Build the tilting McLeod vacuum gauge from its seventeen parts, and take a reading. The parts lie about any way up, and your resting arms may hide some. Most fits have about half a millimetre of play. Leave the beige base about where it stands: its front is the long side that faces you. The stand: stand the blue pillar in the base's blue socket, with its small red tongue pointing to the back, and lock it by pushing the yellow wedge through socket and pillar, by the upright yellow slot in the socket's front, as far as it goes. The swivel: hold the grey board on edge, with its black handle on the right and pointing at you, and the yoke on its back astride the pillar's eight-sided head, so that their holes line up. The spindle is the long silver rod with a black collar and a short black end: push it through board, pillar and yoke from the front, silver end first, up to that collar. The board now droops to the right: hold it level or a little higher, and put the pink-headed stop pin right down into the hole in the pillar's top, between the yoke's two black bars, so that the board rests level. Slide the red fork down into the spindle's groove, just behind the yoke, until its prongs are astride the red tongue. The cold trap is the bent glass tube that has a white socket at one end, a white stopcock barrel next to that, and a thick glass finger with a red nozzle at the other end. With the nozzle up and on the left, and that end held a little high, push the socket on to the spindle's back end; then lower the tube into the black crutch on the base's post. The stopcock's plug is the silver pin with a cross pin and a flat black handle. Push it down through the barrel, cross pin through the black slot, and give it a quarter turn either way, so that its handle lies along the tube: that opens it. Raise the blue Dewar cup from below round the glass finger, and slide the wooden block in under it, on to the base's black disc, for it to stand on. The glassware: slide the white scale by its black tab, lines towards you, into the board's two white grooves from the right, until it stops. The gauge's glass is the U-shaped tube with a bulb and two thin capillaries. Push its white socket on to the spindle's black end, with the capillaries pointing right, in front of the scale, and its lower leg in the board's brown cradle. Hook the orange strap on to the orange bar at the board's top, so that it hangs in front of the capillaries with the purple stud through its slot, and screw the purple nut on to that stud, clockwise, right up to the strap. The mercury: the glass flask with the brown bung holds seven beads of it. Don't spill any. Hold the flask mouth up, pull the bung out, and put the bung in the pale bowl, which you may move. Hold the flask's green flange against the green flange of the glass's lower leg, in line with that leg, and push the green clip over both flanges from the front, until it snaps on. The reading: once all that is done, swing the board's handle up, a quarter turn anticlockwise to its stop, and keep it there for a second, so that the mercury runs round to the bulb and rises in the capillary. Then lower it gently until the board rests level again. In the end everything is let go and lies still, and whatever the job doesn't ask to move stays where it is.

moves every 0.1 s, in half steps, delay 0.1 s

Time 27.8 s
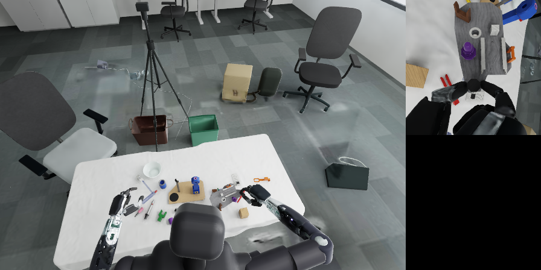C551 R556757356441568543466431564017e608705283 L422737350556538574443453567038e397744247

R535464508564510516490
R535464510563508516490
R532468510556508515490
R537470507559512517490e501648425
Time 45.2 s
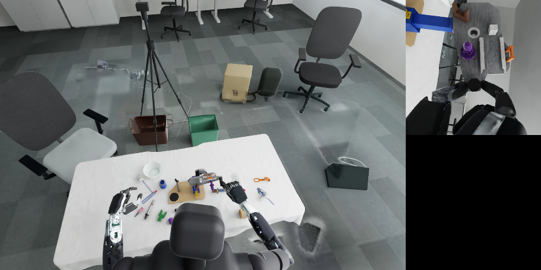C551 R527746367439506579487401498018e589758282 L422736350555540573443453568025e412756252

hold
R500500500502498502490
R498500500504498503490
R496504500
R494506499
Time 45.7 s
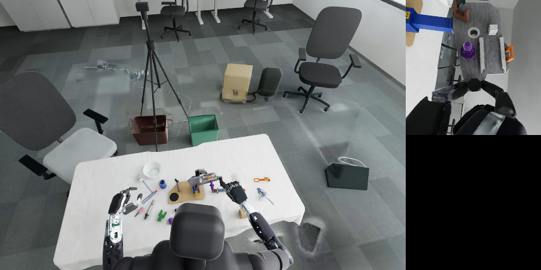C551 R527746367438504578488401496018e589758283 L422736350555540573443453568025e412756252

R496506499
R496506500
R494508501
R496506499
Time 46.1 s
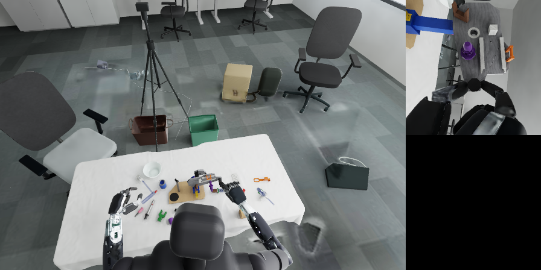C551 R526748367438504578488401496018e588759283 L422736350556540573443453568025e412756252

R496504499
R494506501
R494506501
R496506500
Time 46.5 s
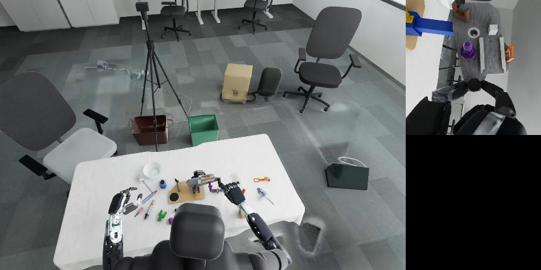C551 R525749367438504578488401496018e587759283 L422736350556540573443453568025e412756252

R494506499
R496504499
R496504499e487512496
R494508501e485512496
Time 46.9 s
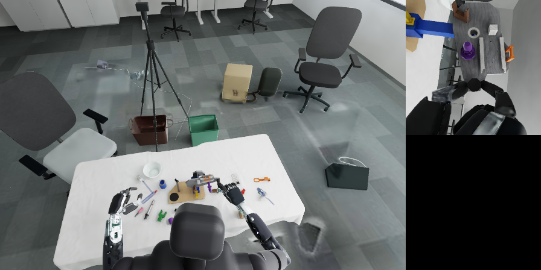C551 R524750366438504578488401496018e587760283 L422736350556540573443453568025e412756252

R496506500
R496506500
R494506499
R494506499
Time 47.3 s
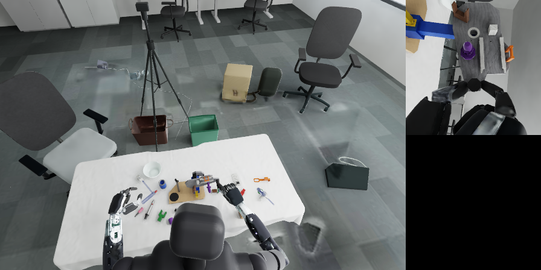C551 R523751366438504578488401496018e585761282 L422736350556540573443453568025e412756252

R496506499
R494508501
R496506500
R494504499
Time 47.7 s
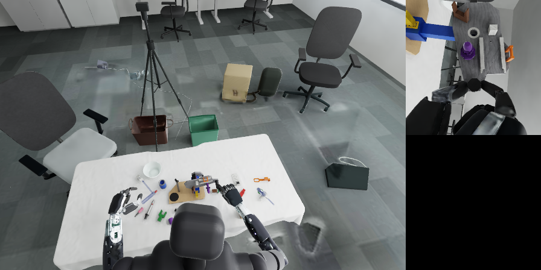C551 R522753366438504578488401496018e584762282 L422736350556540573443453568025e412756252

R494506499
R496506500
R496506500e487510496
R494506499e485512496
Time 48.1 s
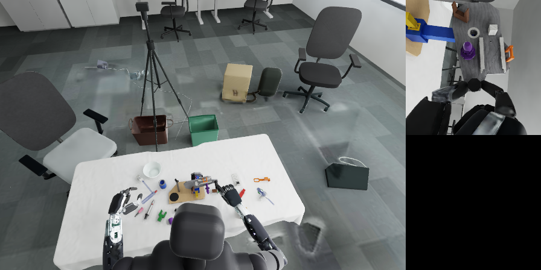C551 R521754366438504578488401496018e583763282 L422736350556540573443453568025e412756252

R494508499
R496506500
R496506500
R494506499
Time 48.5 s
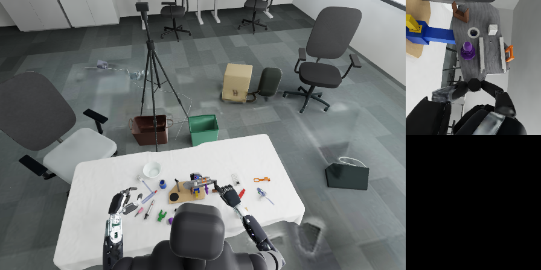C551 R520755366438504578488401496018e582764282 L422736350556540573443453568025e412756252

R496504500
hold
hold
hold
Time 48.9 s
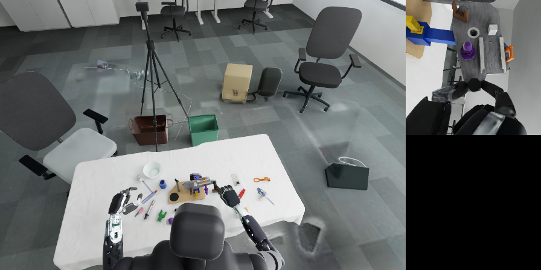C551 R519756366438504579488401496018e581764282 L422736350556540573443453568025e412756252

hold
L500508498503506510507
L499516494507514521507
L499524490510520533506
L498528486513524539500
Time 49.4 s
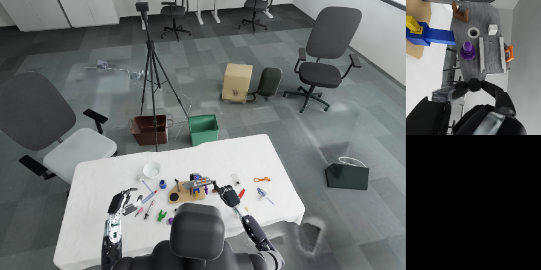C551 R519756366438504578489401496018e581764282 L422738349556543571454445570028e410755251

L496536482514530547500
L496542482517536554500
L496544482517538558500
L496544480520538560500
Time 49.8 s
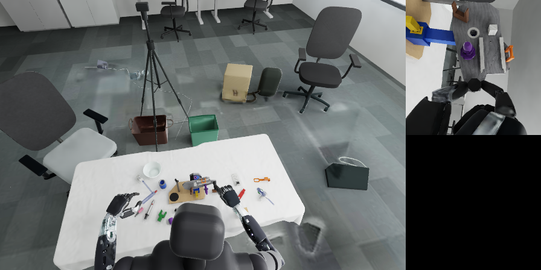C551 R519756366438504578489401496018e581764282 L422746346555555563494427568028e404751251

L496542480520540560500
L498542480519540558500e464468502
L498542482519540558500e462464501
L495546478518540560500
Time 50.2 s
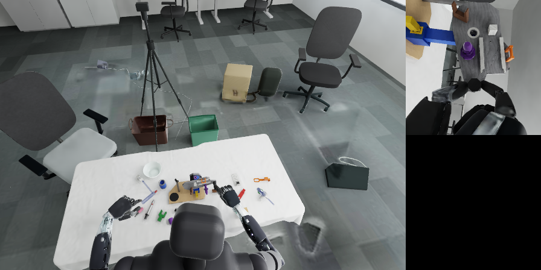C551 R519756366438504578489401496018e581764282 L421755342545567559545426550028e398746251

L497544478520540560500
L499542478519540558500e452440500
L499542478517540558500e436418502
L493544475518542562500
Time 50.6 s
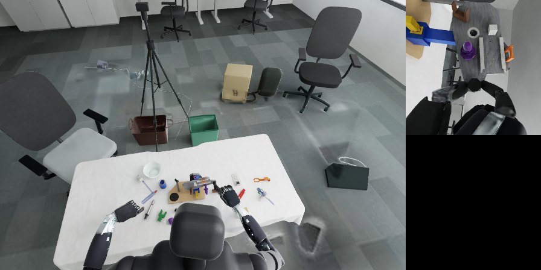C551 R519756366438504578489401496018e581764282 L420765337530575558583449522028e392738251

L495542476520542560500
L497542478519540558500
L500536480517536552500e472444520
L502532482514532547500e473444526
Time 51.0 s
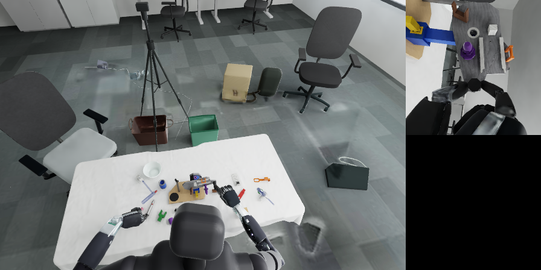C551 R519756366438504578489401496018e581764282 L419774333514576563599489491028e384726253

L498524486513528539500
L501520490510522531500
L501510494506512517500
L502502498502504504500e494482513
